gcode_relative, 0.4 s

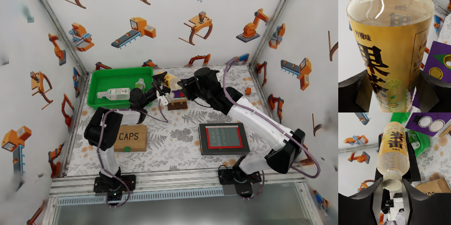R 331 -42 319, 81 32 -48, -38 -33 -86, 29. L 436 14 251, 48 -84 25, -31 -43 -85, 62. Camera -193 27 950, 52 -1 -85, -5 -100 -2

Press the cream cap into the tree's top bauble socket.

T1 G91 G1 X0.0 Y2.7 Z2.0 A-10.1 B-5.1 C7.2 S24.9
T2 G91 G1 X0.6 Y0.5 Z0.3 A-0.2 B0.1 C0.2 S59.3
